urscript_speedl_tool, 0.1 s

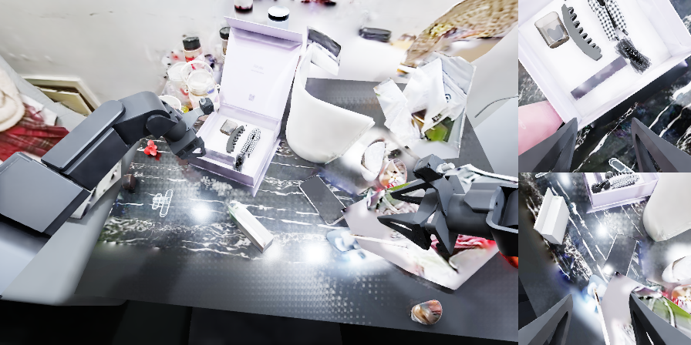R 237 387 150, -50 77 40, 61 -1 79, 56. L -164 493 366, 29 93 21, 54 2 -84, 55. Base. Camera 614, 0 87 50, 100 0 0

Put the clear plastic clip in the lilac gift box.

speedl(in_tool([0.000, 0.000, 0.000, 0.00, 0.00, 0.00]), a=5) # right
rq_move(110) # right
speedl(in_tool([-0.208, 0.082, -0.052, -0.31, 0.01, 0.75]), a=5) # left
rq_move(130) # left
set_base([0.000, 0.000, 0.00])
